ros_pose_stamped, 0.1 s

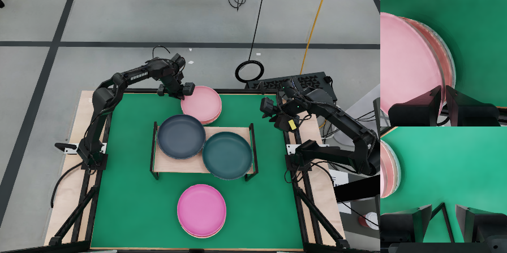R 159 -309 141, 11 41 -91, -25 -87 -42, 35. L 295 70 75, -12 -42 -90, 25 86 -44, 5. Camera -276 28 1013, 41 0 -91, 1 -100 0
right_pose: {position: {x: 0.1590, y: -0.3090, z: 0.1414}, orientation: {x: -0.967, y: 0.137, z: -0.027, w: 0.215}}
right_gripper: {position: 0.0346}
left_pose: {position: {x: 0.2949, y: 0.0698, z: 0.0748}, orientation: {x: -0.136, y: -0.965, z: 0.223, w: 0.032}}
left_gripper: {position: 0.0051}

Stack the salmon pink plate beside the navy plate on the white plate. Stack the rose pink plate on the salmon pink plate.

right_pose: {position: {x: 0.1558, y: -0.3124, z: 0.1400}, orientation: {x: -0.967, y: 0.138, z: -0.024, w: 0.213}}
right_gripper: {position: 0.0355}
left_pose: {position: {x: 0.2941, y: 0.0672, z: 0.0642}, orientation: {x: -0.130, y: -0.966, z: 0.222, w: 0.031}}
left_gripper: {position: 0.0000}
